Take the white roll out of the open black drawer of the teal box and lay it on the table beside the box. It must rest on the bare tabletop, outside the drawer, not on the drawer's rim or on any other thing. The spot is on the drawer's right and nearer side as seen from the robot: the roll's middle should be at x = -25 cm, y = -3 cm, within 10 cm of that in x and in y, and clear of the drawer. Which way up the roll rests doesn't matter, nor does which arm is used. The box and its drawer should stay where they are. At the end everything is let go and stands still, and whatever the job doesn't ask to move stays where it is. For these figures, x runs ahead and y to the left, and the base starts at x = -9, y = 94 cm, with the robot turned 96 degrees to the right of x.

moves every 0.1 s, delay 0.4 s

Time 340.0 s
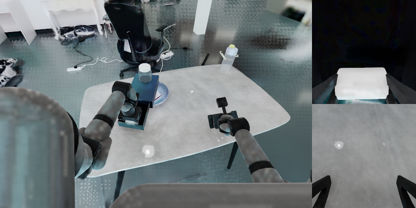C546 R585661381511568573598479505089e577606265 L471658373505598520597500478055e457587290

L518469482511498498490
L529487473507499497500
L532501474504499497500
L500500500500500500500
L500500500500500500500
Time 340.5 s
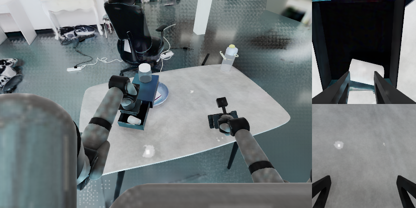C546 R585661381511568573598479505089e577606265 L474644375506594534597502477033e456592285

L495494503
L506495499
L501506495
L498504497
